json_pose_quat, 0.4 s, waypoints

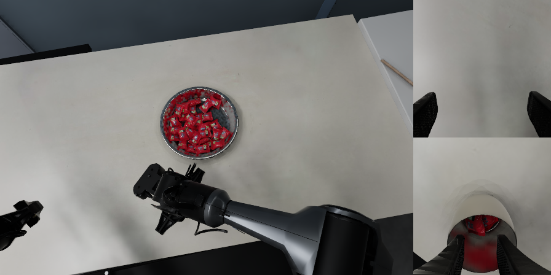R 176 9 90, 0 0 -100, 71 -70 0, 30. L 202 367 160, 42 4 -91, 40 -90 14, 84. Camera 115 -43 760, 31 -5 -95, -18 -98 -1
{"right": {"position": [0.176, 0.009, 0.090], "rotation": [0.001, 0.923, 0.386, -0.003], "gripper": 0.030}, "left": {"position": [0.202, 0.367, 0.160], "rotation": [0.026, 0.952, 0.218, 0.214], "gripper": 0.084}}

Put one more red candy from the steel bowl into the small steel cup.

{"right": {"position": [0.222, -0.013, 0.112], "rotation": [0.012, 0.962, 0.271, 0.027], "gripper": 0.028}, "left": {"rotation": [0.025, 0.952, 0.218, 0.213]}}
